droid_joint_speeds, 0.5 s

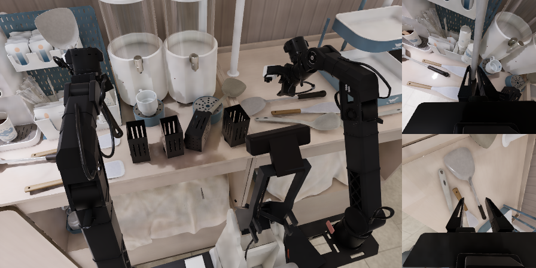R joints 5 125 -118 50 -2 -62, 488 -294 140, 53 3 -85, 78 -40 48, 46. L joints -2 106 -105 32 10 -18, 468 333 284, 83 15 -54, 27 -95 14, 13. Camera -203 197 769, 65 -18 -74, -26 -96 0

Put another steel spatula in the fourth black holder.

[-0.22, 0.38, -0.40, 0.04, -0.28, -0.86, 0.54, -0.37, -0.09, 0.38, -0.67, 0.05, 0.55, 1.00]
